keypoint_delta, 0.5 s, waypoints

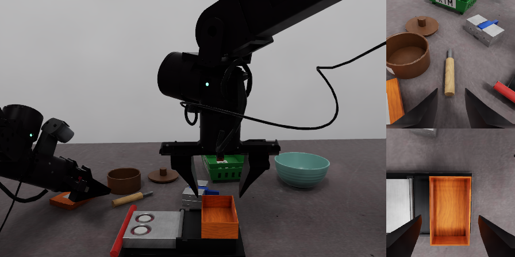R 40 215 486, 2 97 26, 100 -1 -3, 64. L -175 261 597, 69 51 51, 63 -7 -77, 30. Camera 307, 0 23 97, 100 0 0

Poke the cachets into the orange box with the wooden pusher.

R483489493495499501504500501 L515519508493503508499496501
